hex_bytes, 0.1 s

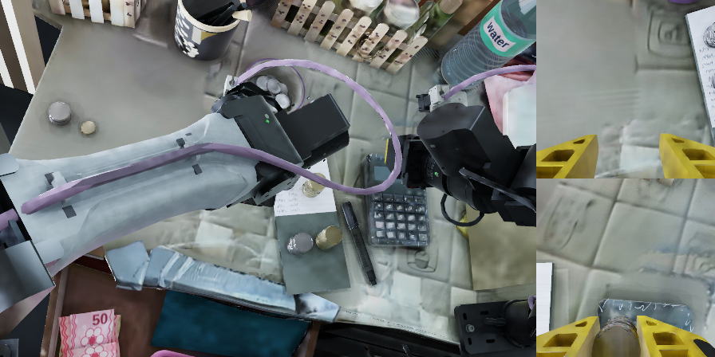R 379 626 288, -7 81 58, 99 -1 13, 23. L 120 631 227, 4 95 31, 99 0 -10, 39. Camera 722, 26 91 32, 96 -27 0

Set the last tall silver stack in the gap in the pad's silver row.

7DA7927E28268037CEFFF82C7B680C8287F87918B4
